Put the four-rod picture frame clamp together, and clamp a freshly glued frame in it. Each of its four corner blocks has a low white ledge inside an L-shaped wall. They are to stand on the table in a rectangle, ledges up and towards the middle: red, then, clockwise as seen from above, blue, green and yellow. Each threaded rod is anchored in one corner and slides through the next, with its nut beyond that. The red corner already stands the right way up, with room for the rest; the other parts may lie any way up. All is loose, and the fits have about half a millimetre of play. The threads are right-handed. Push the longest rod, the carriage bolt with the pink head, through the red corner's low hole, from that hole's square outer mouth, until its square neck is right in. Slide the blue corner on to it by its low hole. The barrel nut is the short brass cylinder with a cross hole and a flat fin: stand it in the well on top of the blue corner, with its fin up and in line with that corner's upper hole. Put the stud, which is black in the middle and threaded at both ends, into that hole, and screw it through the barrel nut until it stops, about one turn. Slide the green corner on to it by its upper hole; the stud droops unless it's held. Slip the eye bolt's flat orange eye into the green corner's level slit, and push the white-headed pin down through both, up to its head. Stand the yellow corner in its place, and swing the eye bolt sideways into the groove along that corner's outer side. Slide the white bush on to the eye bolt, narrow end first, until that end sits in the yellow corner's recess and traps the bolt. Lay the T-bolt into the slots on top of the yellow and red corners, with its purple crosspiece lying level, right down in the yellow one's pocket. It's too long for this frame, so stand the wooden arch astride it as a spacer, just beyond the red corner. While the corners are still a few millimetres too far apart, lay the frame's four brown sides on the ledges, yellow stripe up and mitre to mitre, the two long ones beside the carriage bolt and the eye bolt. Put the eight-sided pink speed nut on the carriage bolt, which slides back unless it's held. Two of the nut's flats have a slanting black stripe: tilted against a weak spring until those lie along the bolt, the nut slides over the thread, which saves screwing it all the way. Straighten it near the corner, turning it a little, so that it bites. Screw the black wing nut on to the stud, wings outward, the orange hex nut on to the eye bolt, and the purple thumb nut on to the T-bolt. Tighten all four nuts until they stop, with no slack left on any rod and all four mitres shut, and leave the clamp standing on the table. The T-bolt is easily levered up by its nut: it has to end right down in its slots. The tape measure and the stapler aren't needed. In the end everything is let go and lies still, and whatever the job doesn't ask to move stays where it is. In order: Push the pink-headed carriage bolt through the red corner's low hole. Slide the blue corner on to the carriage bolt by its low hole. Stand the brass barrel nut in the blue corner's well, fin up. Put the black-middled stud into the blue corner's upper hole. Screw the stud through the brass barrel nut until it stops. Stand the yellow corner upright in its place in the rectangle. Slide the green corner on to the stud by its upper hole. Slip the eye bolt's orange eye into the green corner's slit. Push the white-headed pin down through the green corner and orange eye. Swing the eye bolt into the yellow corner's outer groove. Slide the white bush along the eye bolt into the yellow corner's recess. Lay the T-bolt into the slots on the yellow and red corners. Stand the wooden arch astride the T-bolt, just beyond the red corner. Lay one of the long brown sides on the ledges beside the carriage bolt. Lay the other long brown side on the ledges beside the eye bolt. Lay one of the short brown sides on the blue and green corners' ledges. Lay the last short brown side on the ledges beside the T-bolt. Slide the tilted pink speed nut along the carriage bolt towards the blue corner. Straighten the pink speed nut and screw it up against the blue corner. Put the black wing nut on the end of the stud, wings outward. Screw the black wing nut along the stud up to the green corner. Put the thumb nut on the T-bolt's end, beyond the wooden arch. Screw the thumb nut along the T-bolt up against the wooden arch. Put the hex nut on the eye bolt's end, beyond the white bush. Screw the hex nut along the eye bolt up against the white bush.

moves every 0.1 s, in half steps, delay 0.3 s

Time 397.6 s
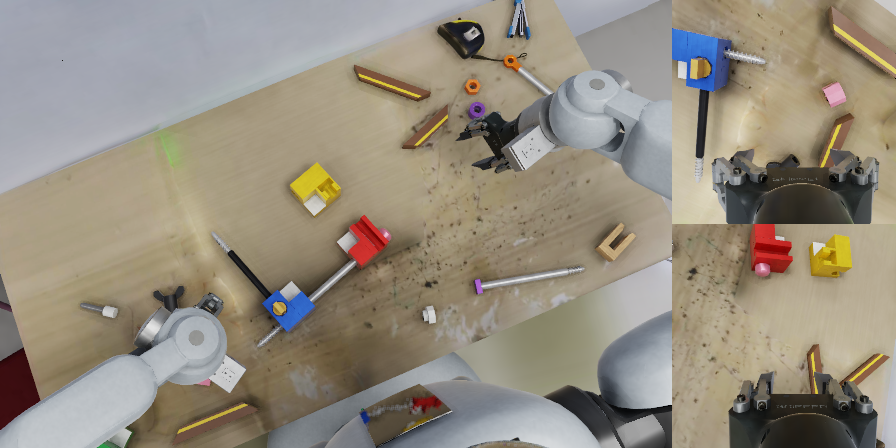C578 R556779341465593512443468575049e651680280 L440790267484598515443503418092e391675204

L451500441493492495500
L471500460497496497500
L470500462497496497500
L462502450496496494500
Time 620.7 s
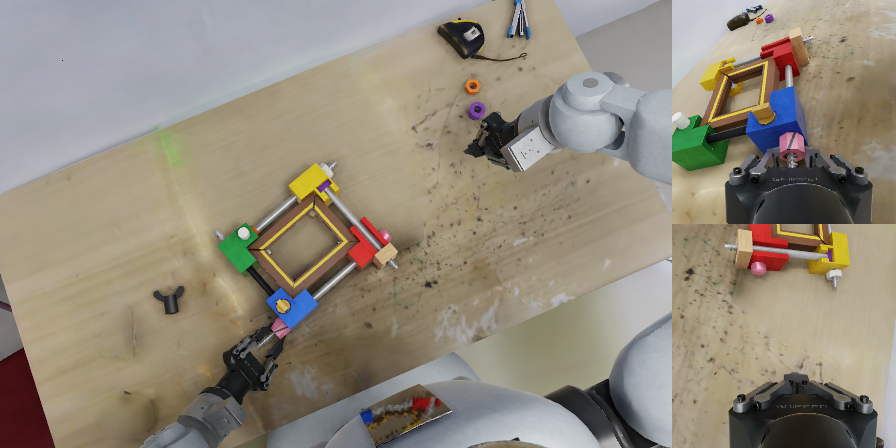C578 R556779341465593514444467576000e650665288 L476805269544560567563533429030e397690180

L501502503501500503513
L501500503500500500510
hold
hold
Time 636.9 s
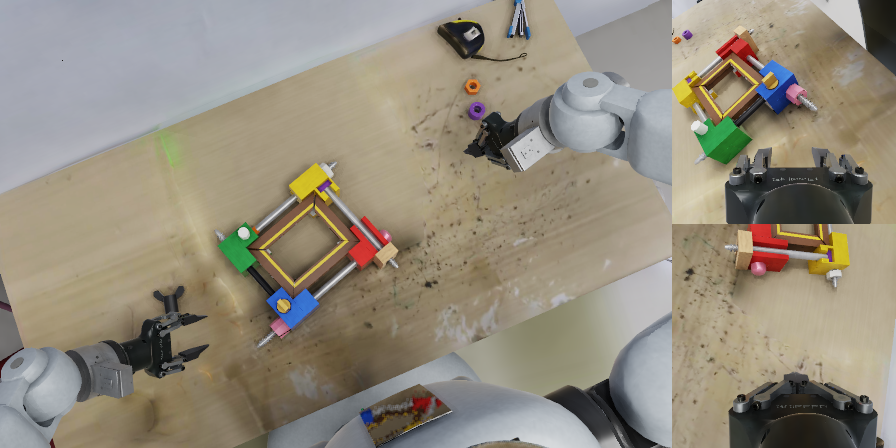C578 R556779341465593514444467576000e650665288 L446792267559575528501534406050e395678174

L458494513507532516500
L455492514509532515500
L453492513509532515500
L456494512507532516500
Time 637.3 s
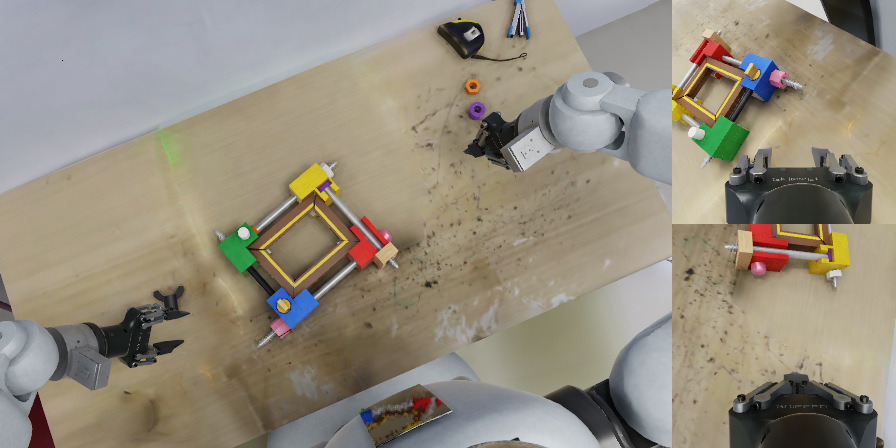C578 R556779341465593514444467576000e650665288 L438791269557580520478538410050e394680177

L462494513507532516500
L470500509509532515500
L468504500508536518500e473388588
L467510495509542521500e484412576
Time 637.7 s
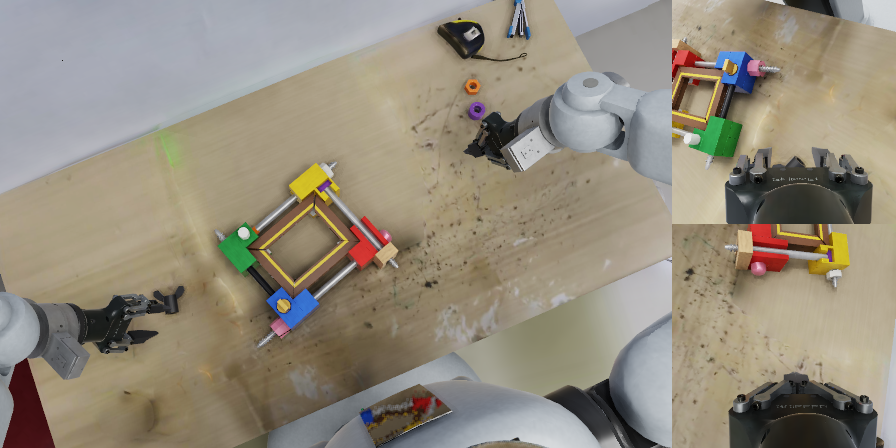C578 R556779341465593514444467576000e650665288 L429789272550586511450539423050e393679184

L473510498511544522500e492442555
L487512499509536519500
L507514505508532516500
L511512509509530515500
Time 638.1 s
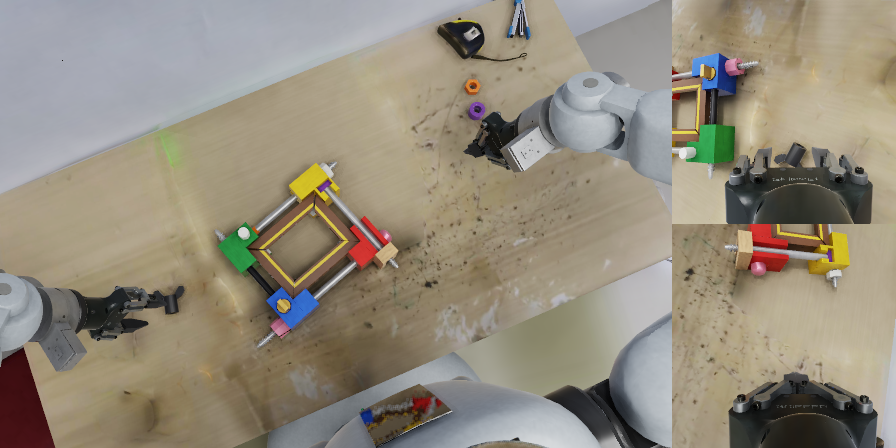C578 R556779341465593514444467576000e650665288 L425790274542590506429537440050e389665197

L511510509509526510500
L508510506506520507500
L506508507504516506500e500486526
L504508506504516506500e501480529
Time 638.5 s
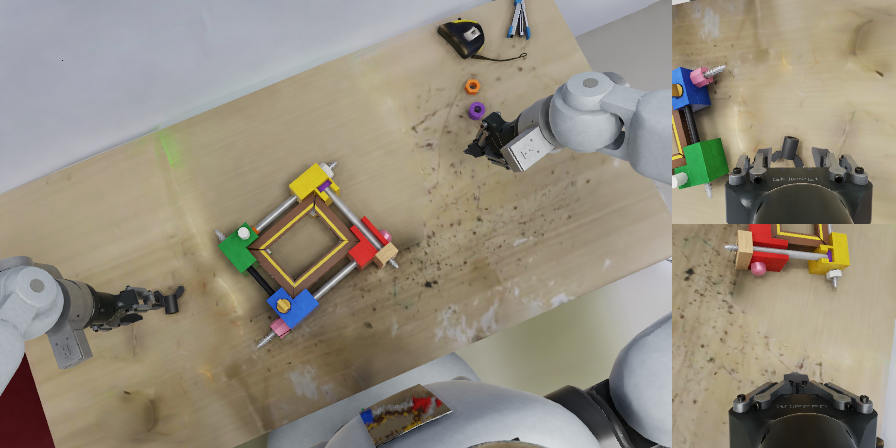C578 R556779341465593514444467576000e650665288 L424793275532595504413531461050e389662201

L498508504505516509500
L498510504503514508500
L503506503503510503500
Le501484518
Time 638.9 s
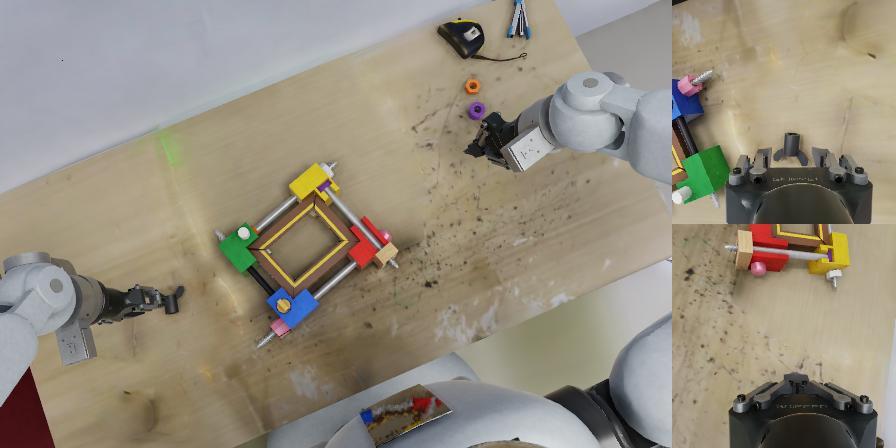C578 R556779341465593514444467576000e650665288 L425794277527596505408528473050e389661205

L502502496e500484515
hold
hold
hold
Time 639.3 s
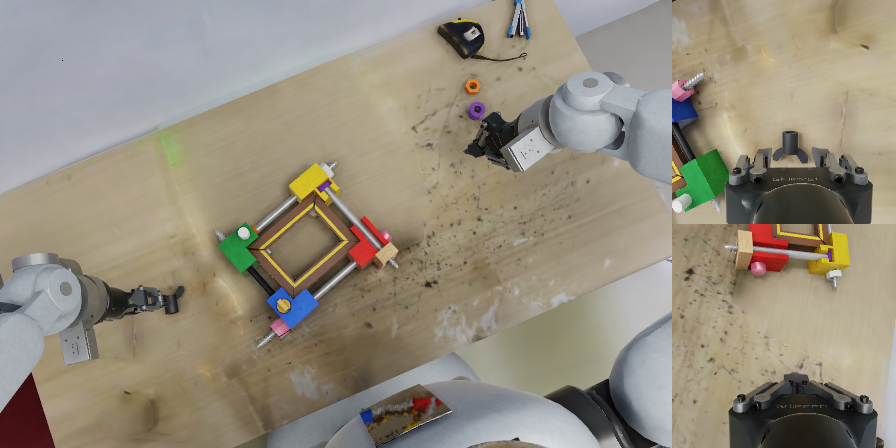C578 R556779341465593514444467576000e650665288 L425795278525597506406526479050e389659208

hold
L505522498498500504500
L510540497
L509536493498500504500
L503530499e506500533
L506526502e506496537
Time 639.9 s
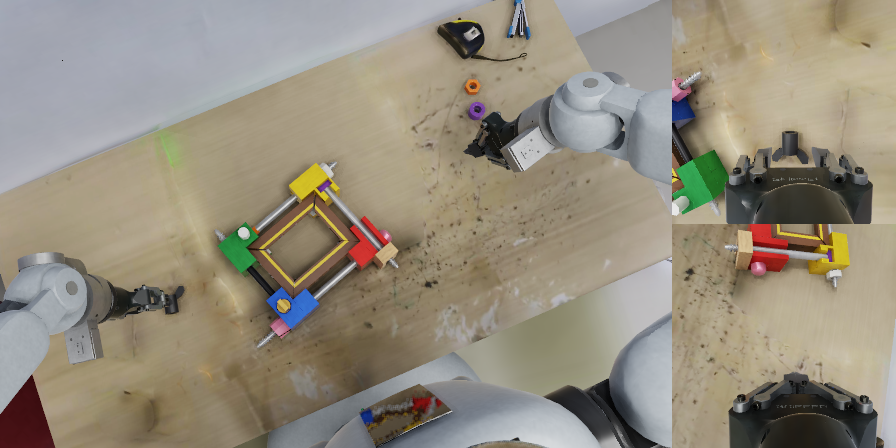C578 R556779341465593514444467576000e650665288 L426798278524597505405525479050e390659210

L500522500
L498518499
L500516500
L500510500
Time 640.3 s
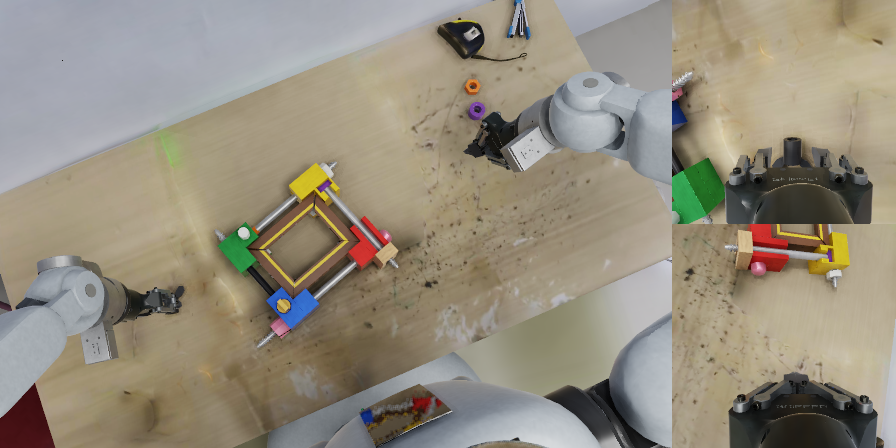C578 R556779341465593514444467576000e650665288 L427803278523597505405523479050e391660216

L500508500e505492524
L504510502e506490526
L501510503
L500510500
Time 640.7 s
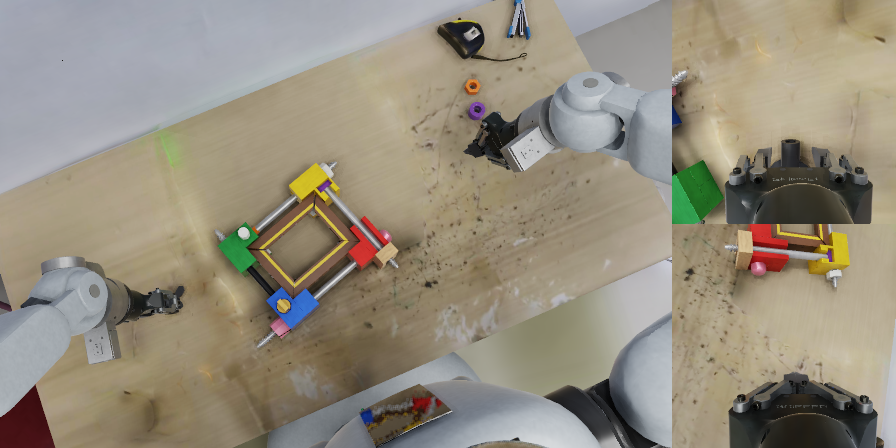C578 R556779341465593514444467576000e650665288 L427806278523597505405523479050e391662218

L500508500
L500504500498498499460
L500502500500498500460e504496512
L500502500499500502462e503494510
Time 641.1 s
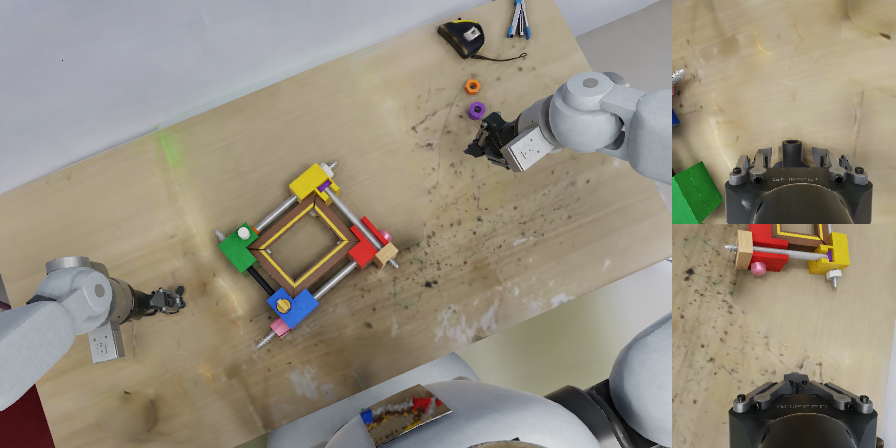C578 R556779341465593514444467576000e650665288 L428808278522597505405523479050e392661222

L501500498499502502477
L500500500500502500477
L500500500500500500477
hold
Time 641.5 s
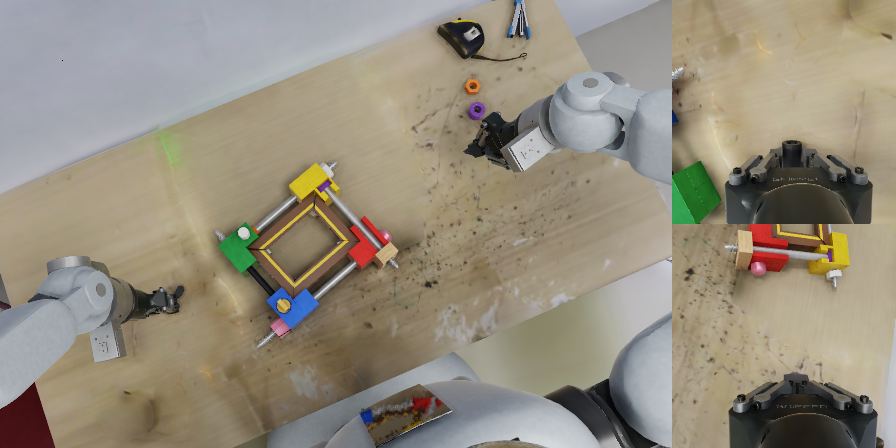C578 R556779341465593514444467576000e650665288 L428808278522597505405522478024e393660223

hold
hold
hold
L504474502
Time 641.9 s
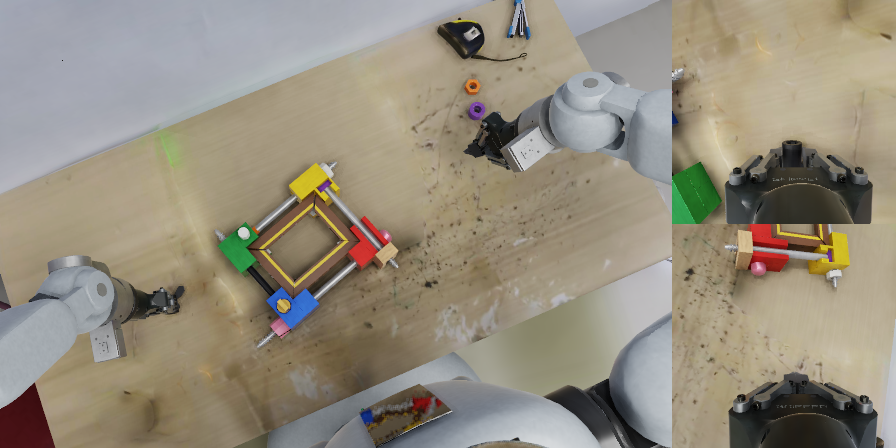C578 R556779341465593514444467576000e650665288 L428808278522597504405522479024e393660223

L507446503
L515444528497490507490
L520456545492482514490
L528478563491482518490
L522498567492480520490
L521508569492480520490
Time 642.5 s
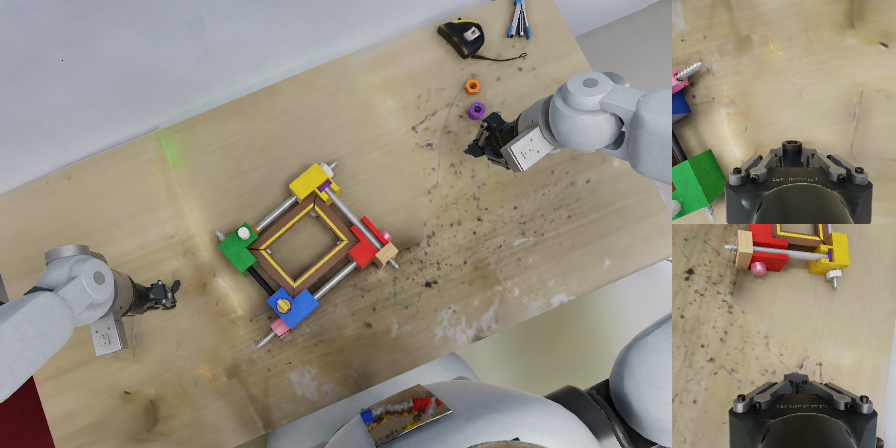C578 R556779341465593514444467576000e650665288 L429800281517598503406517472024e393656223

L518508568489478521490
L518506572491478522490
L516506571492478520490
L508504544495486513490
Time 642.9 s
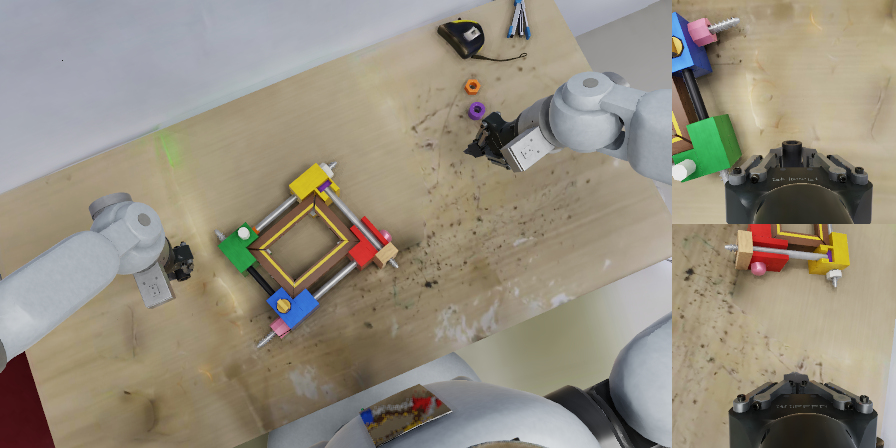C578 R556779341465593514444467576000e650665288 L435799294503600496410501456024e401657241

L505502541497488512490
L506504539495486513490e537528537
L516504545495488511490e539530536
L504504532499490508490
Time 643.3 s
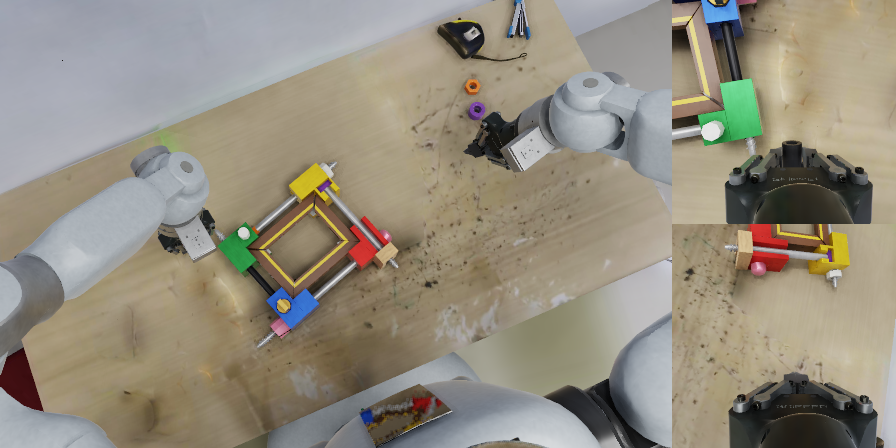C578 R556779341465593514444467576000e650665288 L438800305492599490418487445024e412662255

L505502524499492508490
L508500516497492507490
L514500519498494506490
L505500515498494504490
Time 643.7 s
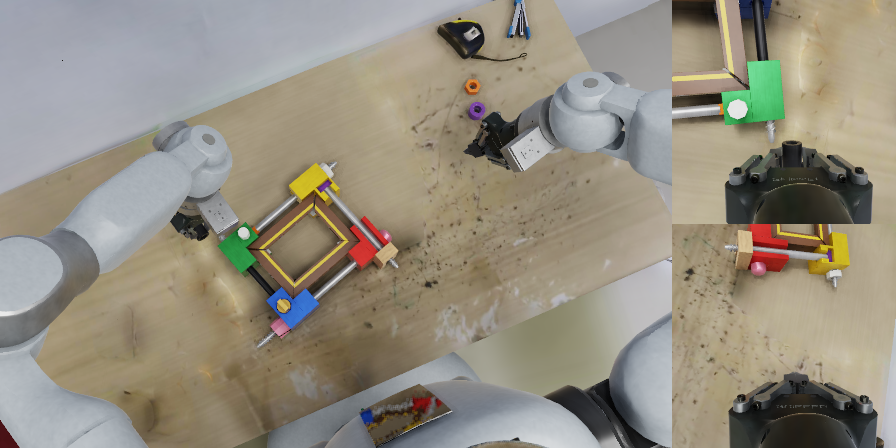C578 R556779341465593514444467576000e650665288 L441801311485598486423480439024e419666262

L505502513498496504490e509518504
L504500510498496504490e509520504
L509502510499496502490
L504500510500496504490
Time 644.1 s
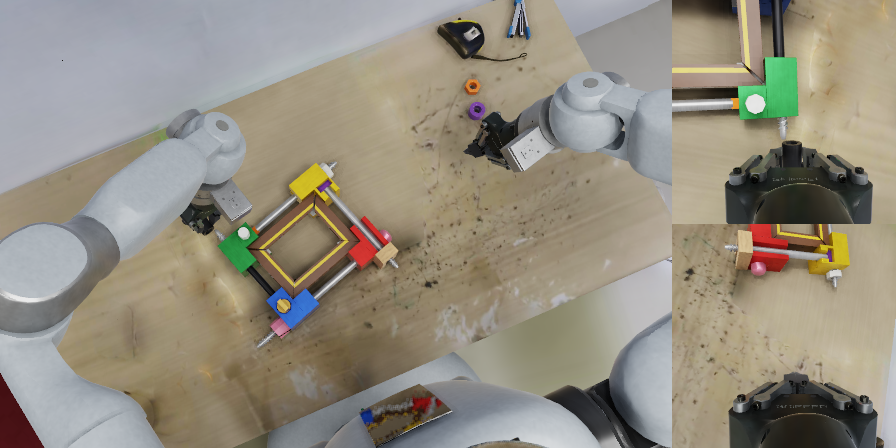C578 R556779341465593514444467576000e650665288 L443801313483597484427476436024e423668265

L504500510
L504500506
hold
hold
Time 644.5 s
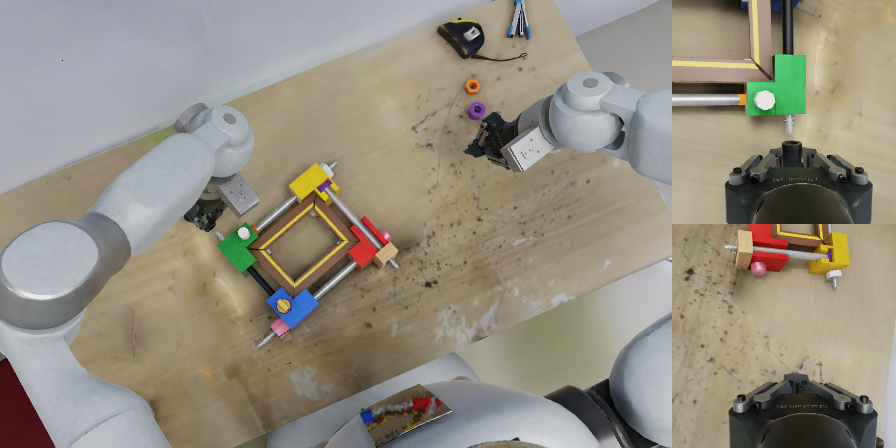C578 R556779341465593514444467576000e650665288 L444801315480596482429473435024e425671266

hold
L504500495500498500504
L511500489
L512500486498498499490
L510500487
L506500492
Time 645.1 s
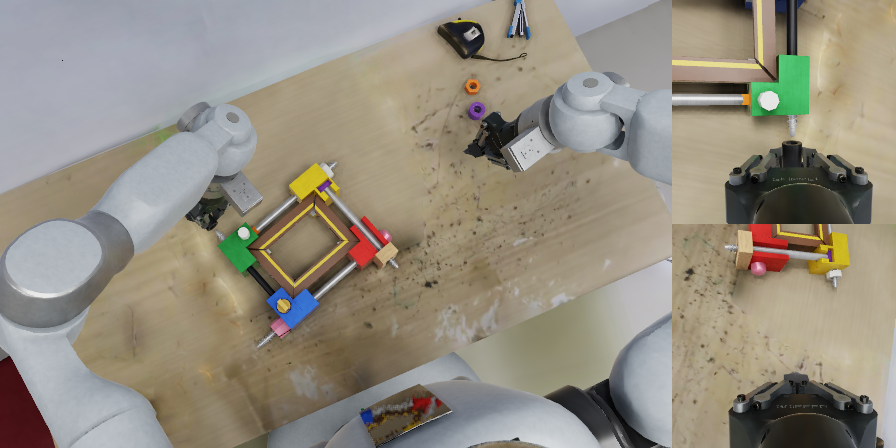C578 R556779341465593514444467576000e650665288 L445801315480596482430473434024e426671267

L505500493
L504500495
L504500495
L505500493e492508493
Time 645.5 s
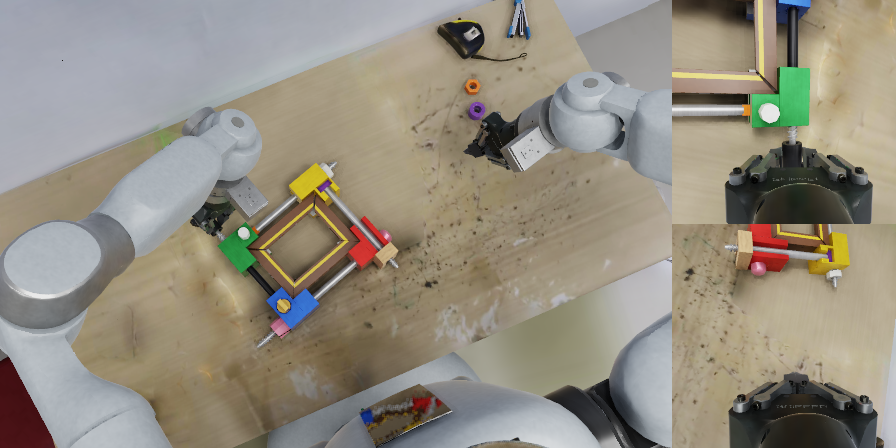C578 R556779341465593514444467576000e650665288 L447801313481596481430473434024e425671266

L503500493e492508493
L506500492
L505500493
L505500493
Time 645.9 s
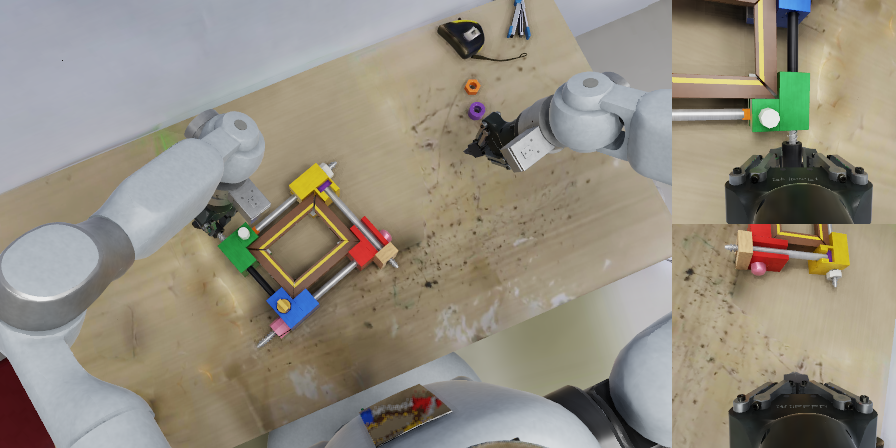C578 R556779341465593514444467576000e650665288 L447801312480596481430473434024e425672266

L504500495
L504500495
L504500495
L502500496
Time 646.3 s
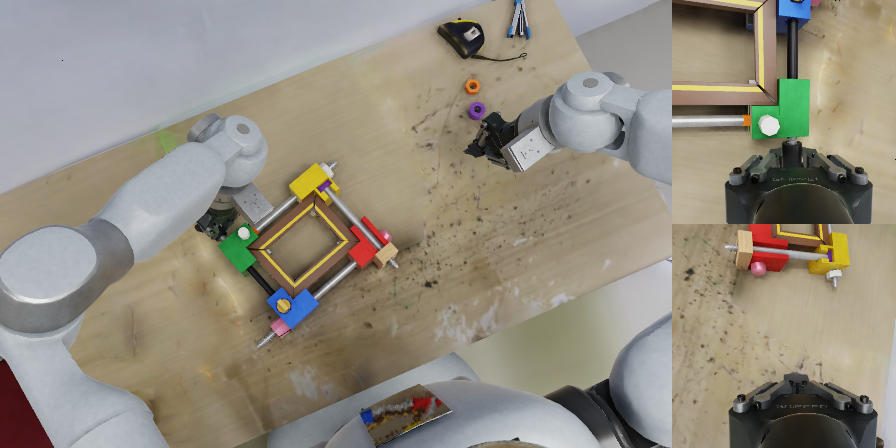C578 R556779341465593514444467576000e650665288 L449801311481596481430473433024e424672265

hold
hold
hold
L504498495507500494490
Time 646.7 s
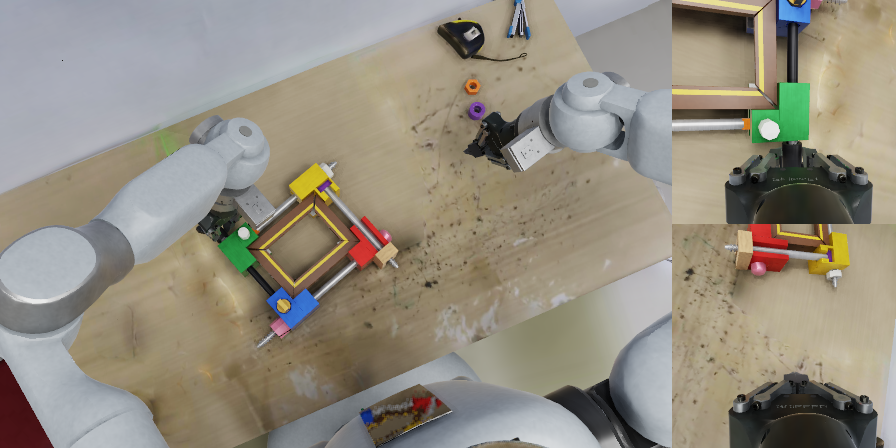C578 R556779341465593514444467576000e650665288 L449801310481596481430473433024e423672264

L506498492511500489490
L506498490517500481490
L509500493521502474490
L506500492524502473490
L507500494524500473490
L505500493522500472490e442510416
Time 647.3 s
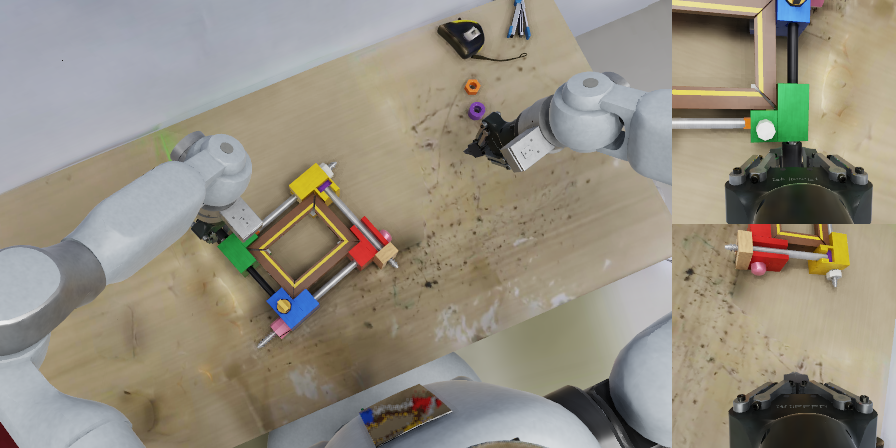C578 R556779341465593514444467576000e650665288 L449801310491599492429488431024e415670258

L502502494522502472490e449516414
L502504494525500471490
L500504496524500473490
L496504494522500472490
